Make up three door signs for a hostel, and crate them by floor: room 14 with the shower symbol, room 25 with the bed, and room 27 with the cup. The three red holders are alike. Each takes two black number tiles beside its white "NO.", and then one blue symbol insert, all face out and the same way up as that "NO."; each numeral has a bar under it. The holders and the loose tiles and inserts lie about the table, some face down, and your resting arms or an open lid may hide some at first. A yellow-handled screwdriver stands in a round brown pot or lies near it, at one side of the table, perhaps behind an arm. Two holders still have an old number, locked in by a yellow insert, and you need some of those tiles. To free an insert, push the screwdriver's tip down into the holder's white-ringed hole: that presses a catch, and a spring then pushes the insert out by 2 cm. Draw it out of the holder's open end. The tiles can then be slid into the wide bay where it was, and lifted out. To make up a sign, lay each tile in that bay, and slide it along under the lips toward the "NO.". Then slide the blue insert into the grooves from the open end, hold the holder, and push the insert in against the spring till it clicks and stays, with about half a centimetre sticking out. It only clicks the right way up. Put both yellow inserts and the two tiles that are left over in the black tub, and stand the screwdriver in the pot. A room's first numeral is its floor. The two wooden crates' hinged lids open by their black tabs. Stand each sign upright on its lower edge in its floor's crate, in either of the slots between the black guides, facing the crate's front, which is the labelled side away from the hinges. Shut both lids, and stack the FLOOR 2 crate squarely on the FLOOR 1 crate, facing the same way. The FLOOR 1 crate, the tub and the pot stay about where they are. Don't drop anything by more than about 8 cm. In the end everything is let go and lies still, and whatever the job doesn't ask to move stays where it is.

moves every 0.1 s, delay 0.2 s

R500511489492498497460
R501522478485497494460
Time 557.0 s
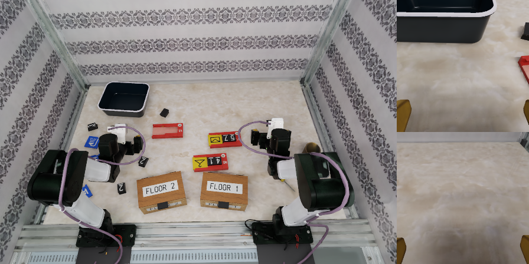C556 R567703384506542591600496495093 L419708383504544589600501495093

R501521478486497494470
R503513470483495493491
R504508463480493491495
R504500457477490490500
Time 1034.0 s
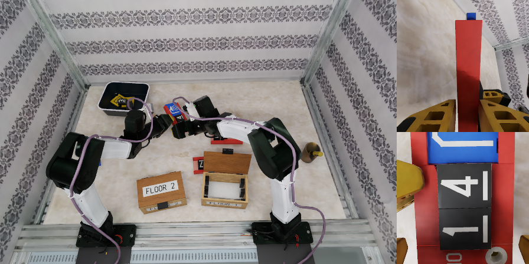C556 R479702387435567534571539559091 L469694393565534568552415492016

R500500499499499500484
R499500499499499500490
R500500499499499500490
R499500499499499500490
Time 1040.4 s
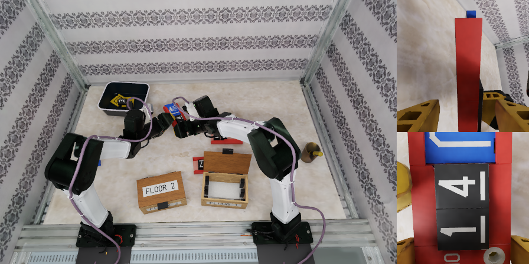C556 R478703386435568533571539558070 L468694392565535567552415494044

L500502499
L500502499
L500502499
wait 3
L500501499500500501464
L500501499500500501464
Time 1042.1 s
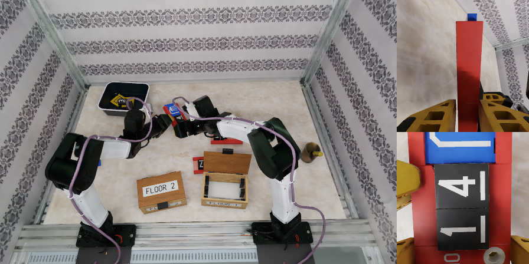C556 R478702387435568534571539559073 L468694393565535568552414494016

R502504497
R502505497
R502504497 L499498500
R510500494497500498500 L499498500
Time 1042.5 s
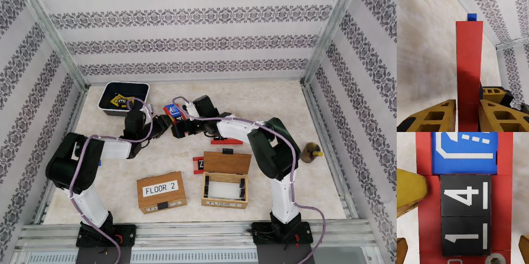C556 R478702387434567535570539559091 L468695393565535567552415495016

R517497490496500498500 L500497500
R524488485495500498500 L500497501
R526480484496500498500 L500496501
R524477484496499499500 L500496501
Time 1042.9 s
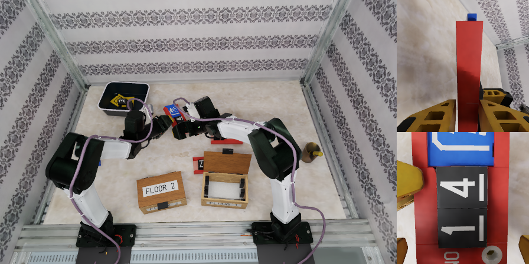C556 R481702385435568534571539558091 L468696392565536567552415495016

R517483484496498499500 L500497501
R513491485494499499500 L500497501
R512496487493499499500 L500497501
R510497489493500499500 L500497501
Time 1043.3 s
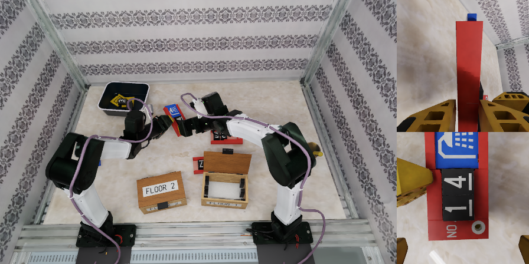C556 R486694384436567536572538558091 L468696392565536567552415495016

R506499491495499500500 L500497501
R500501492496499500500 L500497501
R496503493496498501500 L500497501
R494505494496498501500 L500497501
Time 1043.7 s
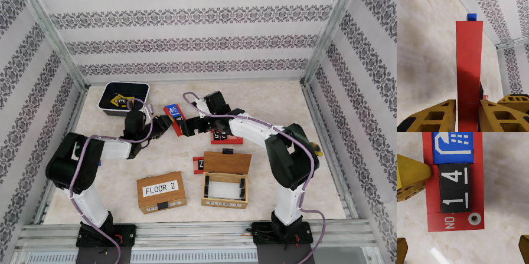C556 R489694383437569535573538557091 L468696392565536567552415495016

R493507495496498501500 L500497501
R493507496496498501500 L500497501
R493507496496498501500 L500497501
R493506496496498501500 L500497501
R493506496496498501500 L500497501
R493507496496498501500 L500498501
R493507496497499501500 L500498501
R495506497497499500500 L500498501
R496503499
hold
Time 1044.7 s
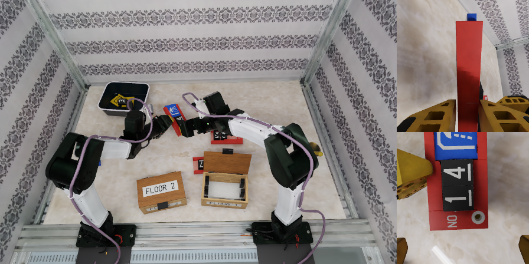C556 R487695382436569533572539557091 L468695392565535567552415495016

R500498502
R500497501
hold
hold
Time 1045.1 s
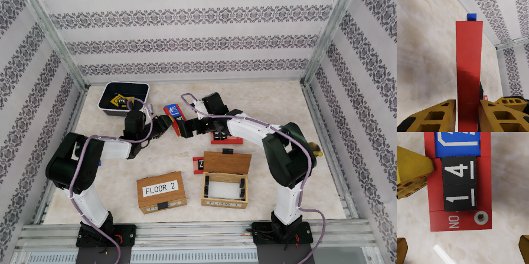C556 R487695382435569532572540557091 L468695392565535567552415495016

hold
hold
R495503503501500501500
R488506508503499502500
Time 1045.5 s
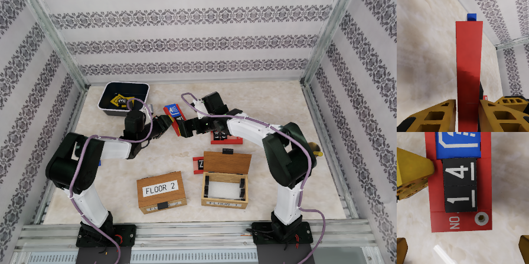C556 R487695382435569532572540557091 L468695392565535567552415495016

R484510509503499502500
R483511510503499502500
R485508509504499503500
R487503511505500503500
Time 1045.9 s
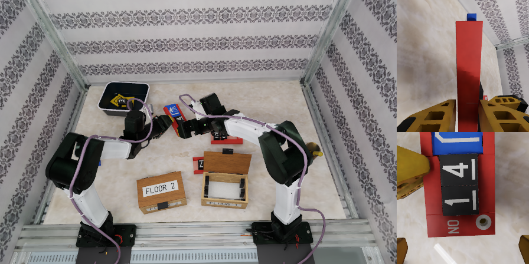C556 R484699383436570530571541557091 L468695392565535567552415495016

R490499510505500503500
R490499510504500503500
R490500509504500502500
R490502509504500502500
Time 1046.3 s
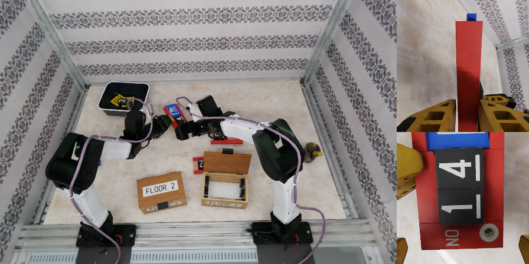C556 R482702383435570530571541557091 L468695392565535567552415495016

R490504507503500501500
R492503507503501501500
R494500507504501502500
R496498507504501502500
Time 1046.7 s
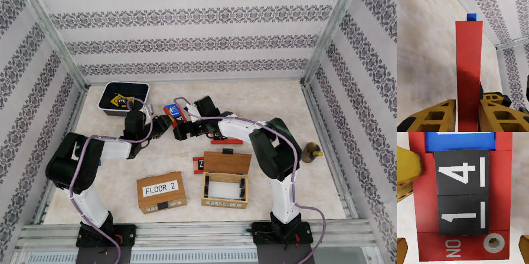C556 R479704384435570529570542558091 L468695392565535567552415495016

R497497508504501502500
R498498507504501501500
R498498507504501501500
R498498506503501501500
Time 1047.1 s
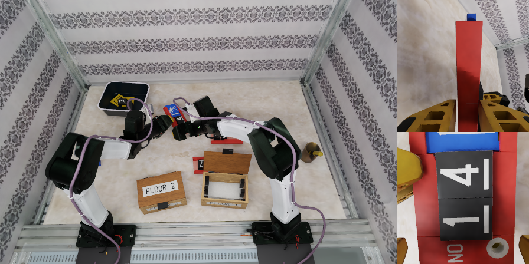C556 R479704384434570529570542558091 L468695392565535567552415495016

R499500504
R501501503
R501501502
R501501501
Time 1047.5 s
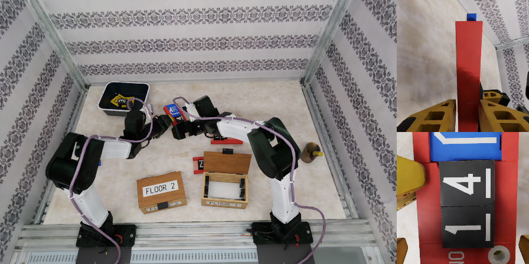C556 R478703385433568531569542559091 L468695393565535567552415494016

R502502500
hold
hold
hold
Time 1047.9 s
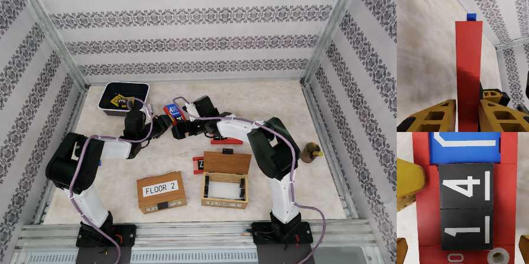C556 R478703386433568531570541559091 L468695393565535567552415494016

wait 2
R501501499500500500469
R501501499500500500469
R501501499500500500484
R500501498500499500490
R500501498500499500490
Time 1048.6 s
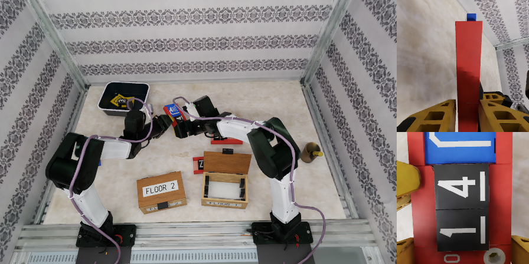C556 R479703386434568532571540558070 L468695393565535567552415494016

R500501498499499500490
hold
R500501498
L500500499500500501522
L500500499500500500522
L499501499499500501515
L499508497497500501500
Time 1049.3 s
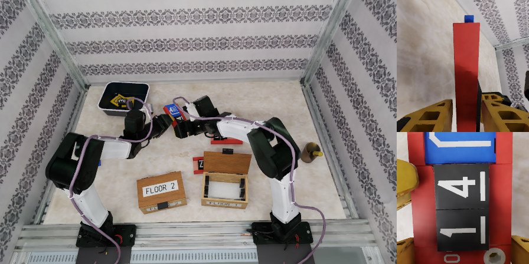C556 R479704386434568532571540558070 L468693393565533568551414492036

L499509497496500501500
L499509497497500501500
L493508490496501502500
L486507484495501502500
L479503476495501502500
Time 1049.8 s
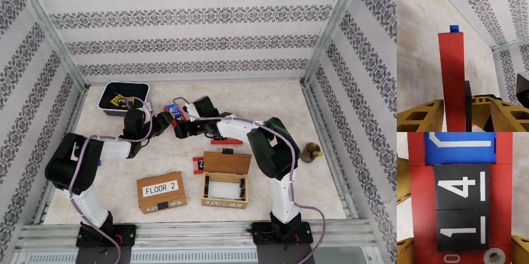C556 R479704386434569532571541558070 L468693393565533568551414492037

L475502471496501502500
R500498502 L477504470496502502500
R500497503 L485512474495503503500
R499497503 L488516478494502503508
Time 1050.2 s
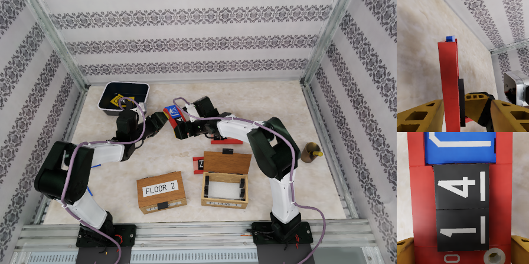C556 R479704385434569530570541558070 L462687389563531571551414492037

R499497503 L489517481495501503508
R499497503 L489516483495500503500
R499497503 L495517487495501503500
R499497503 L500520491495502503500
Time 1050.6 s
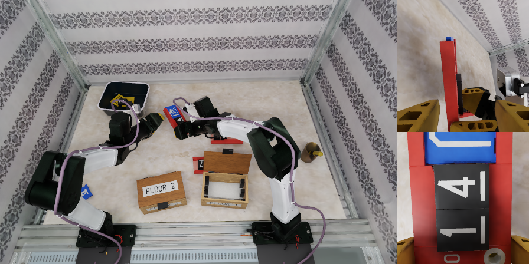C556 R479704385434569530570541558070 L459685386563531572551414492044

R499497503 L504524494494502503500
R499497503 L506525495494503503500
R499497503 L506526498494502503500
R499497503 L506525498494502503500
R499497503 L506522498495502503500
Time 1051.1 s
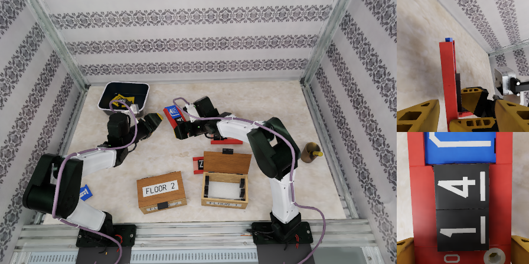C556 R479704385434569530570541558070 L458685385562531572551414493044

R499497503 L504517498497502502500
R499497503 L503517498497502502500
R499497502 L503517499497502502500
R499497502 L503516499497501502500
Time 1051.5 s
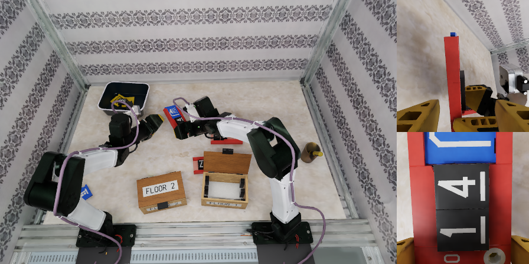C556 R479704385434569530570541558070 L459687385563532571551414493044

R499497503 L503513498498501502500
R499497502 L502507498
R499497502 L501504499
L499504499
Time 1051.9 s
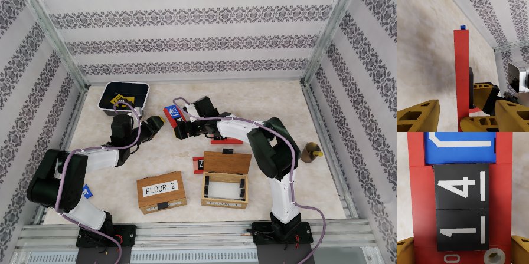C556 R479704385434569530570541558070 L460690385563534570552415495044

L499504499
L499502498
L499503498
L500503498
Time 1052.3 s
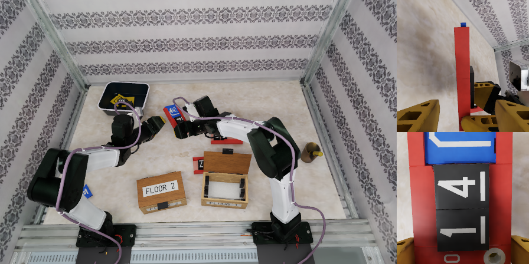C556 R479703386434569531570541558070 L460690385563534570552415494044

L500503498
L500503498
L500502499
hold
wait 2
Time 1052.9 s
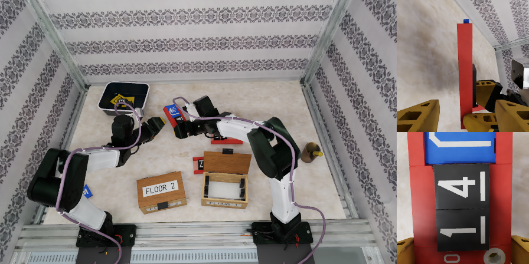C556 R478703386434569531570541558070 L460691385563535569553415495044

L505502505
L509503510499500499500
L513505514
L513500518500499498500
L512492520502498497500
L510488520503498497500
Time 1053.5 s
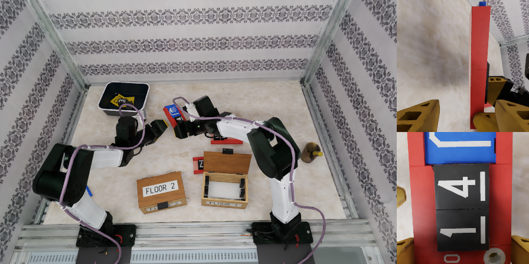C556 R478703386434569531570541558070 L462696385564539567554416497044

L507487517503498497500
L506489515502498497500
L506490515502498497500
L508491515501499497500
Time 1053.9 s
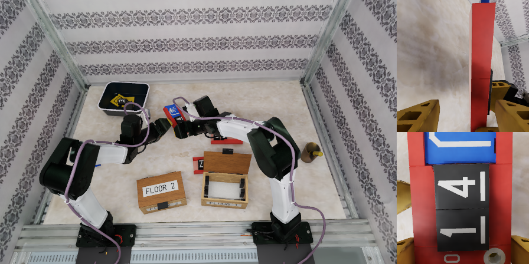C556 R478703386434569531570541558070 L465697388564538567554416497044

L508491515502499497500
L507490514502498497500
L504489512502498498500
L503488511502498498500
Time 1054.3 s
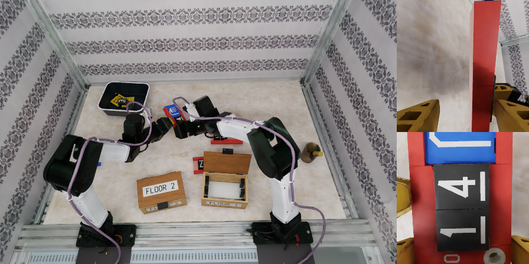C556 R478703386434569531570541558070 L467698389565538566554416497044

L502487511502498498500
L501488510502498498500
L501489510501498498500
L501491508
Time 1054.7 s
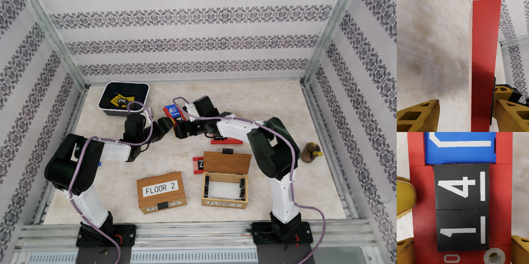C556 R478703386434569531570541558070 L468698390564538567553416496044

L500496504
L499501501
L499503499
L499503499
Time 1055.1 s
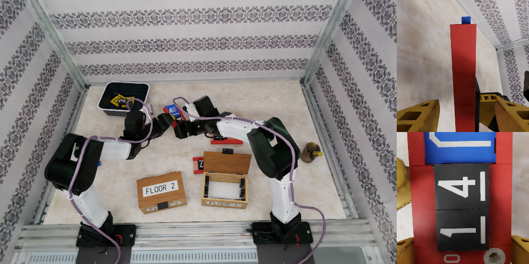C556 R478703386434569531570541558070 L468695392564535568552415495044

L499503499
L500503499
hold
hold
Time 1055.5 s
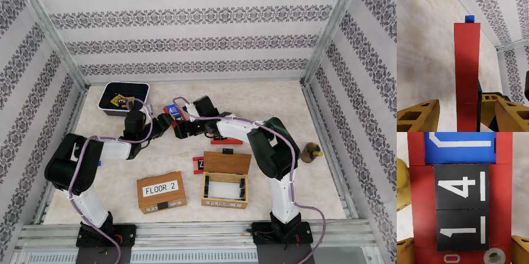C556 R478703386434569531570541558070 L468695392564536568552415496044

hold
hold
hold
L500500500500500500464
L500500500500500500464
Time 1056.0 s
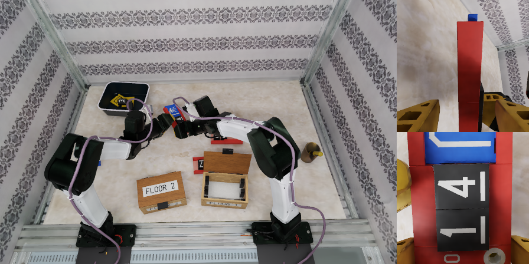C556 R478703386434569531570541558070 L468695392564536568552415497044

L500500500500500500481
L500500500500500500493
L500500500500500500493
L500500500500500500493
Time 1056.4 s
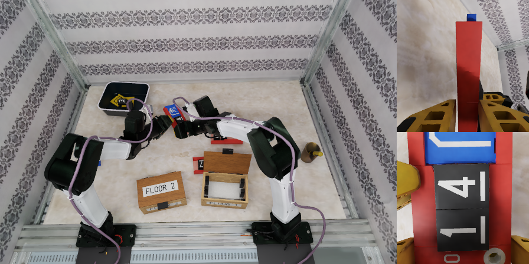C556 R478703386434569531570541558070 L468695392564536568552415497016

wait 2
R500500500500500500522
R500500500500500500522
R501501499500500500515
R503506496 L501493501503501499490
R504508495497501498500 L501490502504501498490
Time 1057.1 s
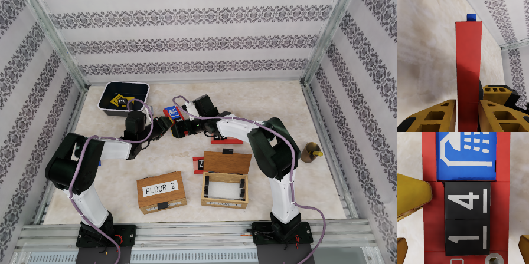C556 R478702387433567533569541559090 L468698391563539567553415500016

R504508495497501498500 L502490502504501498490
R512505491496500497500 L501490502504501498490
R519502487495500496500 L501490502504500498490
R527494483495500496500 L501491502504500499490
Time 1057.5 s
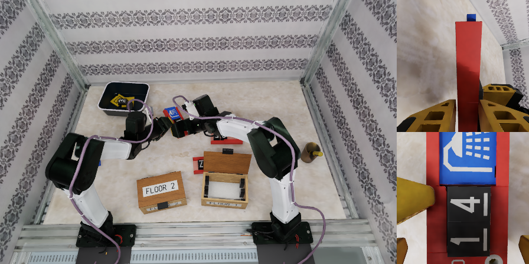C556 R477701387433566533569541560091 L467698391563540567553415500016

R531486479495500497500 L501493501503500499490
R531480482496500498500 L500495501
R525483484496500499500 L500497500
R520490486495500499500 L500498499
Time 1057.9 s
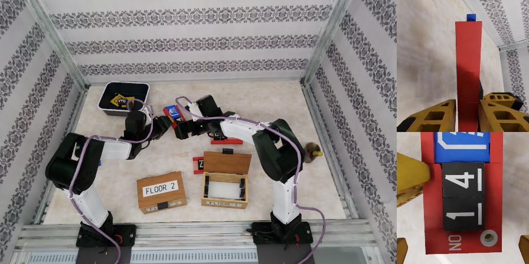C556 R483698384435568533571539559091 L468696392563537568552415497016

R517497486493500498500
R516500488493500498500
R511502489494500499500
R505502491495499500500
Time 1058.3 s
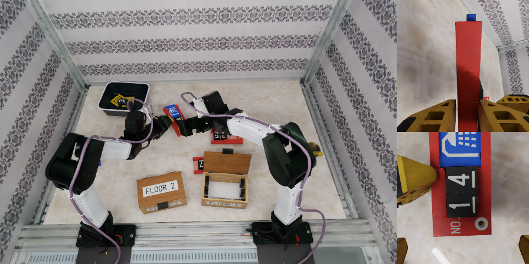C556 R487694383435569533572539558091 L468696392563536568552415497016

R501503491496499500500
R499505492496499500500
R497506493496499500500
R498507494496499500500
R498507494496499500500
R498506494496499500500
R498506494496499500500
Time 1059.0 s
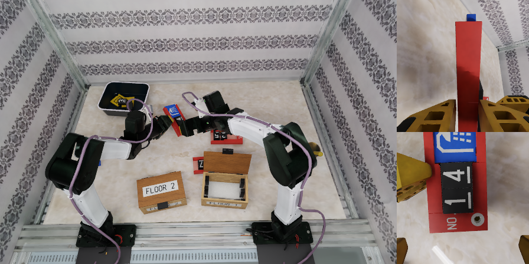C556 R487694383436569533572539557091 L468696392563536568552415497016

R498506494496499500500 L499502499
R498506495496499500500 L500503499
R499506495497499500500 L500502499
R500506496497500500500
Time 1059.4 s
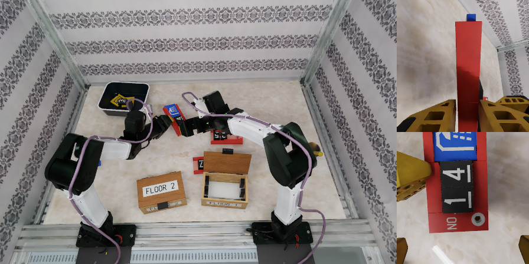C556 R487694383435569533572540557091 L468695392563536568552415496016

R500506497
R501506497
R501507498
R501506498
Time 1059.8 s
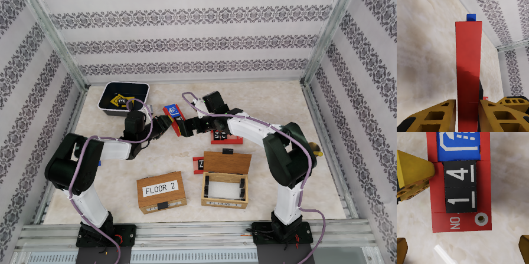C556 R487694383435569532571541557091 L468696392563536568552415497016

R502505499
R501503499
R501502499
R501502499
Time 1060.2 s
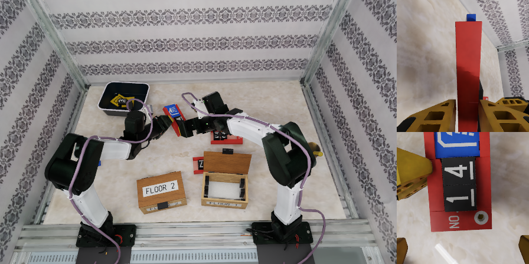C556 R487696382435570531571541557091 L468696392563536568552415497016

R501502499
R501502499
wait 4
R494502504502499501500
R488505508503499502500
R483509510503498502500
R482507512504498502500
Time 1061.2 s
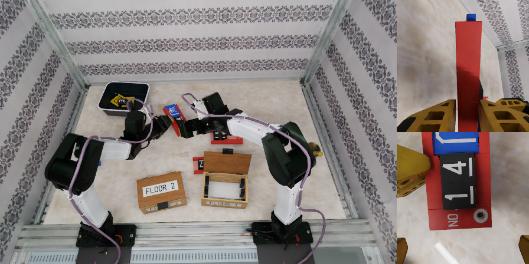C556 R487697382435570530571542556091 L468696392563536568552415497016

R482499514505499503500
R483490517507500504500
R484483518509500505500
R485482519509500505500
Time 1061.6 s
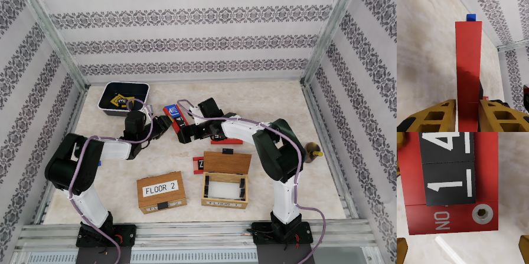C556 R484706380437573525571542556091 L468696392563536568552415497016

R486485518508501505500
R486488518507501504500
R486489517506501504500
R488487517507501503500
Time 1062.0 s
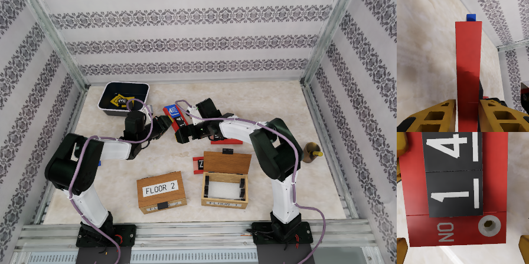C556 R482707381436572525570542557091 L468696392563536568552415497016

R489484517507501504500
R491482516508501504500
R491481517508501504500
R492482516507501504500
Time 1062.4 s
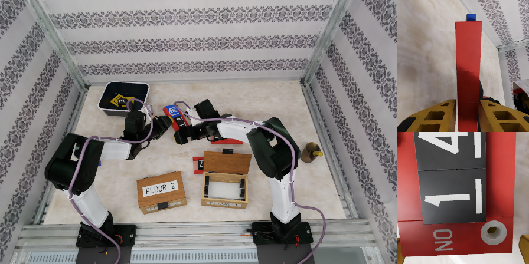C556 R481708381436573525570543557091 L468696392563536568552415497016

R492482516507501503500
R493484514507501503500
R496491510505501502500
R499498505
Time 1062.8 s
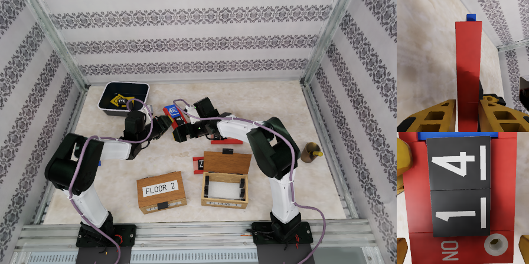C556 R479704384434570528569542559091 L468696392563536568552415497016

R501501502
R501502500
R501502500
hold
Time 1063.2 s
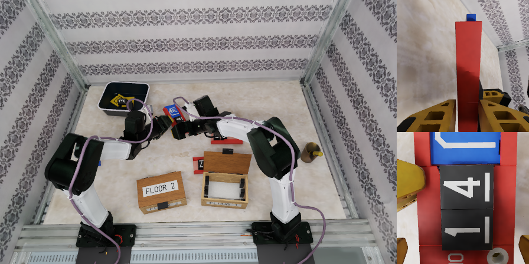C556 R478703386433568530569542559091 L468696392563536568552415497016

hold
hold
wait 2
R501501499499500500469
R501501499499500500469
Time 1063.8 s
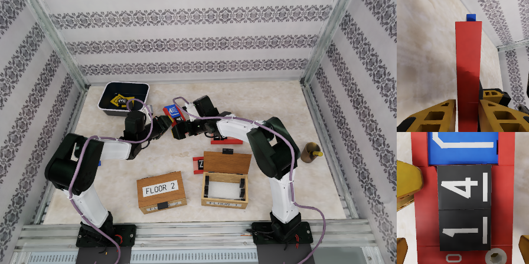C556 R478703386433568530569541559091 L468696392563536568552415497016

R501500499499500500483
R500500498499500500490
R500500499499500500490
R500500499499500500490
